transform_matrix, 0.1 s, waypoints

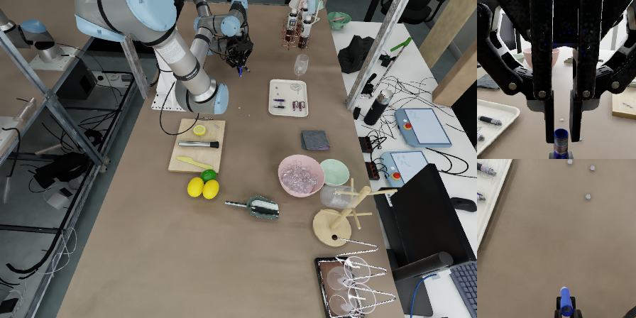R 351 89 172, 0 0 -100, -95 -32 0, 16. L 350 93 125, 31 -89 -34, -95 -33 0, 13. Camera 417 -1132 1011, -3 57 -82, 100 6 0
right matrix: 0.323 -0.947 0.003 0.351 -0.947 -0.323 -0.003 0.089 0.003 -0.002 -1.000 0.172; gripper: 0.016
left matrix: 0.109 -0.946 0.306 0.350 -0.322 -0.325 -0.889 0.093 0.940 -0.002 -0.340 0.125; gripper: 0.013

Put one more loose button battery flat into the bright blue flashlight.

right matrix: 0.326 -0.945 0.003 0.351 -0.945 -0.326 0.000 0.089 0.001 -0.003 -1.000 0.202; gripper: 0.018
left matrix: 0.114 -0.946 0.303 0.350 -0.324 -0.323 -0.889 0.093 0.939 0.004 -0.344 0.125; gripper: 0.000
